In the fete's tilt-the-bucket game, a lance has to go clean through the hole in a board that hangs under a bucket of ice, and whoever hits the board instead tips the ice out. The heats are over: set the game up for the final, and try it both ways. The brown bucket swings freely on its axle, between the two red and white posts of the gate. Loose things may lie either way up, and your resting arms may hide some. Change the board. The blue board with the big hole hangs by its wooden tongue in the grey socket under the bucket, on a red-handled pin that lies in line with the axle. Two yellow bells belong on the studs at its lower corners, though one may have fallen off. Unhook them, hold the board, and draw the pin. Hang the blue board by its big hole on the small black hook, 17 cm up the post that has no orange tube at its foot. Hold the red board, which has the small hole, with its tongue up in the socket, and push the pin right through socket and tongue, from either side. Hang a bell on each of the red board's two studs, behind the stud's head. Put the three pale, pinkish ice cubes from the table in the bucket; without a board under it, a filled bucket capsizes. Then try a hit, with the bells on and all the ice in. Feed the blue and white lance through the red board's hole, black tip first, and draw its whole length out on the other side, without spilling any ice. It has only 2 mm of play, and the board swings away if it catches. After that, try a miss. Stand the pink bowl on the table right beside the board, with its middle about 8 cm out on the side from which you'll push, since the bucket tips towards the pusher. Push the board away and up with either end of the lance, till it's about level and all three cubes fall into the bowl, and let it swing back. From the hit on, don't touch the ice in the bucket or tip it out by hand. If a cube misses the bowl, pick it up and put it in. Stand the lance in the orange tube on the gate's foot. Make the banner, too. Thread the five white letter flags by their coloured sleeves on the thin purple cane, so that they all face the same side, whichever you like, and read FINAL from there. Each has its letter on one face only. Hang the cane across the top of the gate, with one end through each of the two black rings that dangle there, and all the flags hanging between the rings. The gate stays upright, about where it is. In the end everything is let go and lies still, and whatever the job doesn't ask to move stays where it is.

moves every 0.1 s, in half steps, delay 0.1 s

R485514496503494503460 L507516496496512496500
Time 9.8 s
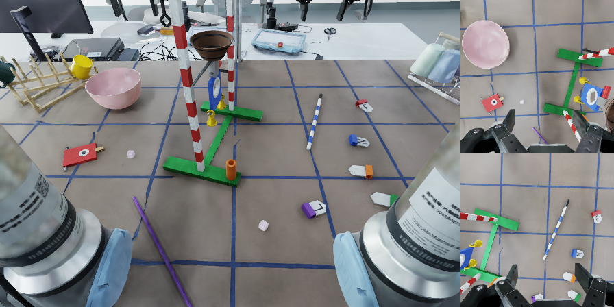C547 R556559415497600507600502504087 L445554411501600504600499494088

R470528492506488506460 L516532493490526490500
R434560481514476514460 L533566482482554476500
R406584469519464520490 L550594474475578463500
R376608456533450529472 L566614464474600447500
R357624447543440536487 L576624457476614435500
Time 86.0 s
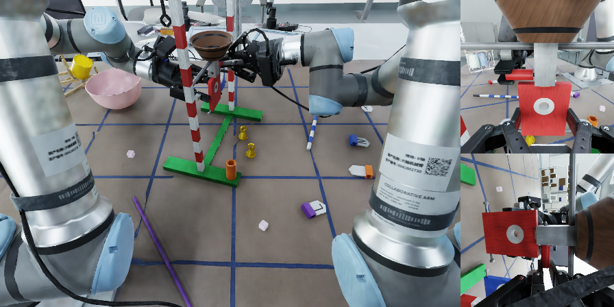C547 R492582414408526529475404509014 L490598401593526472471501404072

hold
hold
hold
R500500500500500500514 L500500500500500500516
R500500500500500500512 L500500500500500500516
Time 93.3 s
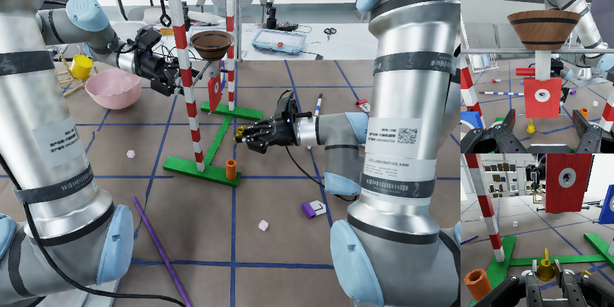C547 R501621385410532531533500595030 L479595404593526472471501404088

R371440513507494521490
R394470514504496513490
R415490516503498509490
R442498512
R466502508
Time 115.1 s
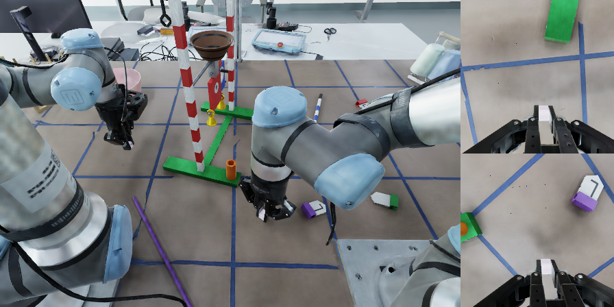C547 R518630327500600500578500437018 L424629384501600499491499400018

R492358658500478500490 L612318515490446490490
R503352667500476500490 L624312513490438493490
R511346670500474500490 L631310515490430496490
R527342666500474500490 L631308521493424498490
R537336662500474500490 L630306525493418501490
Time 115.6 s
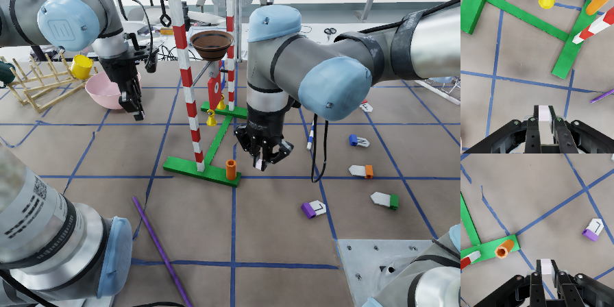C547 R518609350500600500585500447018 L441602387506600496522494403018

R548332654500474500490 L624302527496412501490
R558328647500474500490 L618298527497410503490
R569328634500474500490 L617300526499406501490
R576326624500474500490 L618300525500404503490
R573342604500476500490 L635320533500400506490
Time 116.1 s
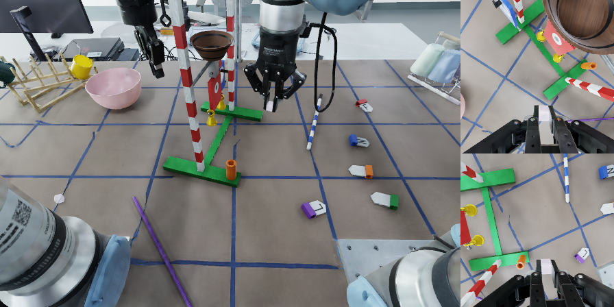C547 R526583373500600500592499460018 L459572392507600497563493423018

R571356587500478500490 L651340541498398510490
R560386565500484500490 L659396544500406511490
R549412547500488500490 L662446546500416514490
R532442530500492500490 L632504533503440511490
R521464519 L604546521503462509490
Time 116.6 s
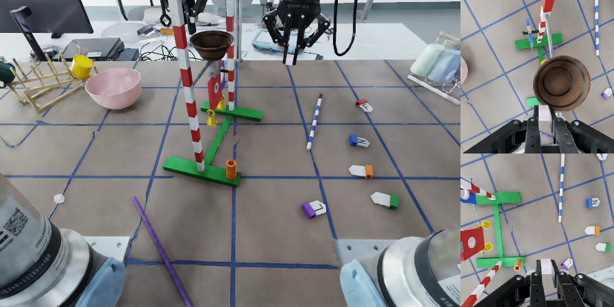C547 R535565383501600500595499469018 L482555398502600499592498461018

R511480511 L571562510503478506490
R506490506 L547564502500490503490
R503496503 L527550499
L516532499
L507518499500498500514
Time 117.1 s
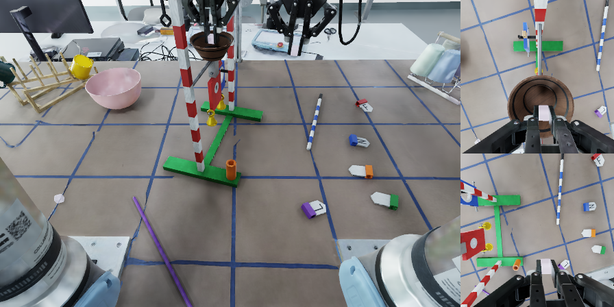C547 R536563384501600500595499470018 L490563399500600500595500470018

L504510499500500500511
L503506500500500500511
L500502500500500500511
L500502500500500500509
hold
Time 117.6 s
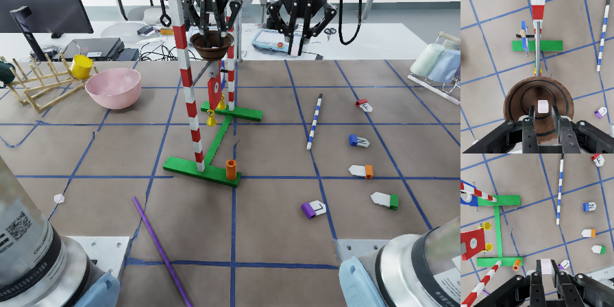C547 R536563385501600500595499470018 L491564399500600500595500470029

hold
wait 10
L500478500
L500456500
L472432488499500499509
L445416478497500497509
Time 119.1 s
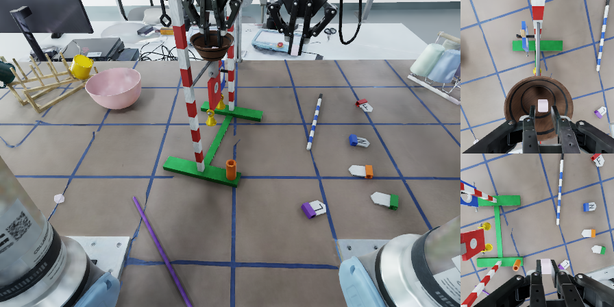C547 R536563385500600500595499470018 L491562399500600500595500470029

R484492510 L396444453493498496509
R470486518 L360474433492498494509
R432472536 L332518421490498493500
R400462549 L318554412492498491500
R363454560 L313584416493498493500
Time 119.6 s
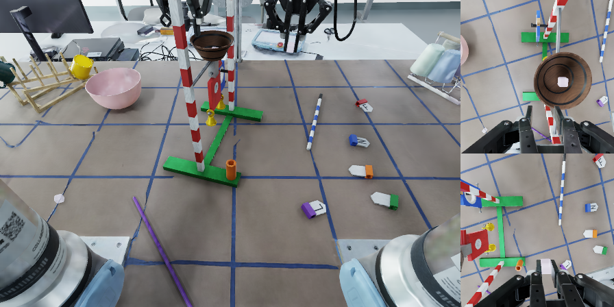C547 R531561388500600500595500470018 L472557391503600496596496471038

R338452565 L316606422496498493500
R317456561 L320626429497496494500
R304460553 L324638434497496494500
R314486541 L330644431497492497500
R327510531 L333648428497490497500
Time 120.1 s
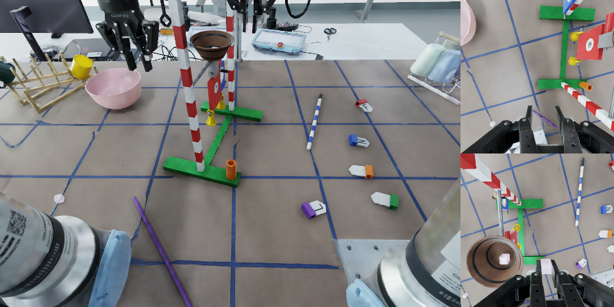C547 R505554397500600500595500470018 L444574380506600493596493473038

R367540520 L337648421497486497500
R402564514 L340648413497484500500
R435568510 L343646401497480500500
R460564508 L348644394497476500500
R476548504 L348642389500474500500
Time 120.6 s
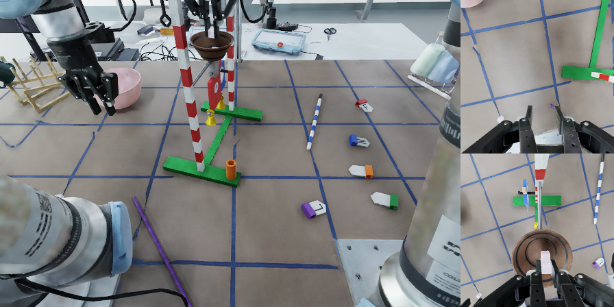C547 R489561400500600500595500470018 L419597368507599492598492481038

R489532503 L349640387501472501500
R493518501500500500514 L349636390506474506500
R497510500500500500510 L349634393508476509500
R499506499500500500510 L362620403511482511500
R499504499500500500510 L376608412510486513500
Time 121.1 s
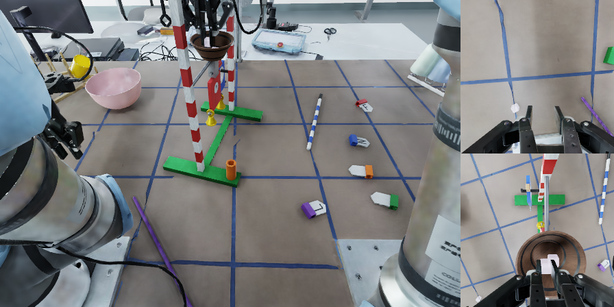C547 R487564400500600500595500470024 L396617351506600496600494494038

L402584431508490511500
L426564444507492510500
L453540462504496507500
L472524477503498506500
L485512487
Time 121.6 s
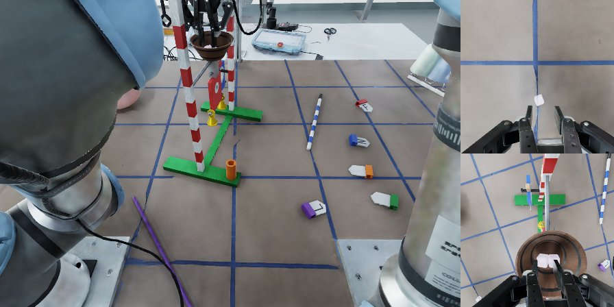C547 R487565400500600500595500470028 L384628343501600500600499498038

L492506494
L496502499
hold
hold
hold
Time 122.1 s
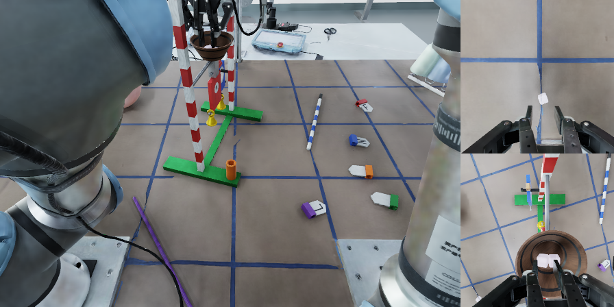C547 R487565400500600500595500470028 L383628342500600500600500498038

hold
R501480501 L501508499500484500500
R501458501 L503516500500470500500
R524430513507502499500 L503528500500446500500
R548410523514504500500 L504538501500428500500
R597430543531508495500 L504558501500434500500
R639452557545512492500 L504574501500446500500
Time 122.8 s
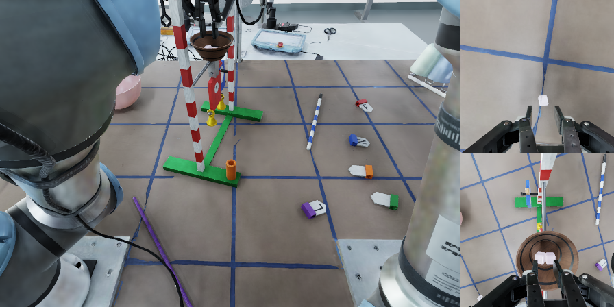C547 R490557402501600503595500469028 L383632342500600500598500521038

R667504564558512483500 L503574500500466500500
R683546565567512477500 L503570500500480500500
R676592558574510470500 L503550500501490499500
R665626549578508463500 L501532499
R647654533580508462500 L501518499501498499463
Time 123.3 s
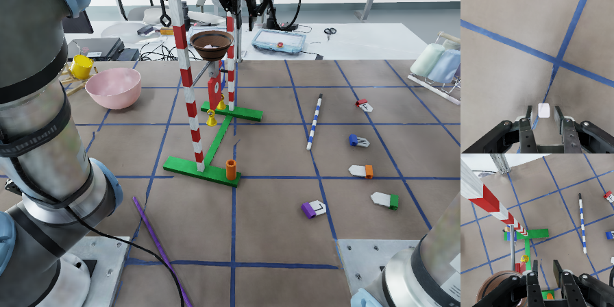C547 R515562412512593535593501464028 L383642342500600500594500535038

R633670522580506462500 L500508500500500500463
R622680499571504467500 L500504500500500500463
R616684479566504473500
R614688457554502478500 L500502500500500500473
R613688438544502482500 L500500500500500500482
